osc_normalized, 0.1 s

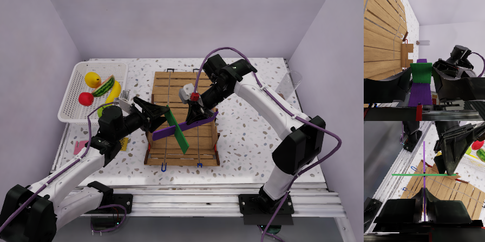R 237 -8 231, -34 77 -54, 90 44 5, 4. L 276 81 215, 69 -69 -19, 6 -21 98, 61. Camera -118 14 850, 50 0 -87, 0 -100 0

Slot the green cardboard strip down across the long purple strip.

[0.000, 0.000, 0.000, 0.000, 0.000, 0.000, 1.00, -0.002, 0.003, -0.017, -0.007, 0.001, -0.007, -0.11]
